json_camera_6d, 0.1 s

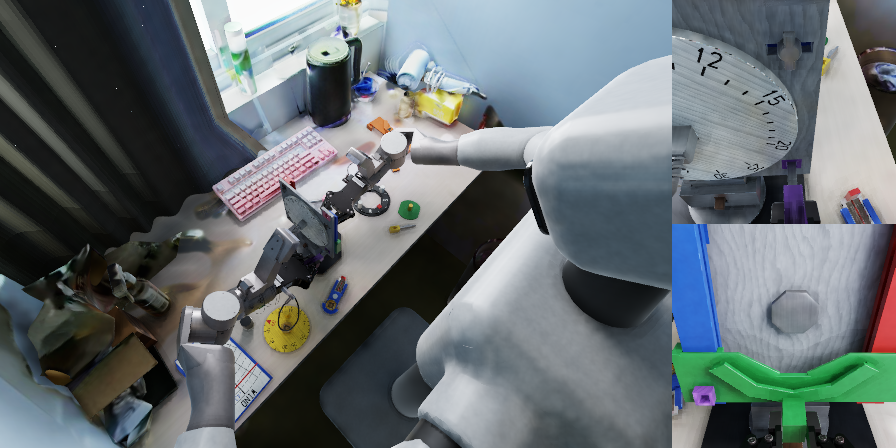R -28 -8 855, -68 72 -14, -71 -60 36, 16. L -52 85 780, 61 -28 75, 71 61 -35, 13. Camera 798, 0 -52 -85
{"right": {"position": [-0.028, -0.008, 0.855], "rotation": [-0.173, -0.342, -0.924, -0.712, -0.604, 0.357], "gripper": 0.016}, "left": {"position": [-0.052, 0.085, 0.780], "rotation": [0.355, -0.745, -0.565, 0.711, 0.607, -0.353], "gripper": 0.013}}

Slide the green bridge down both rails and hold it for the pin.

{"right": {"position": [-0.028, -0.008, 0.855], "rotation": [-0.173, -0.341, -0.924, -0.713, -0.604, 0.357], "gripper": 0.000}, "left": {"position": [-0.046, 0.081, 0.783], "rotation": [0.356, -0.744, -0.565, 0.711, 0.608, -0.353], "gripper": 0.000}}
